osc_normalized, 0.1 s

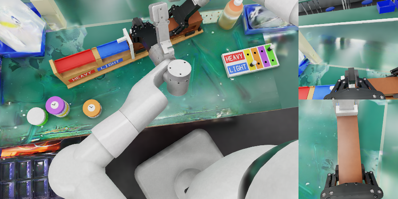R 552 -185 88, 8 69 -72, 99 -13 -2, 47. L 562 -64 203, 93 -6 -37, -13 -98 -16, 14. Camera 192 124 948, 19 -12 -97, -53 -85 0

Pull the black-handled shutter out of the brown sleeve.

[0.000, 0.000, 0.000, 0.000, 0.000, 0.000, -0.02, 0.000, -0.013, 0.076, 0.000, 0.000, 0.000, 0.95]
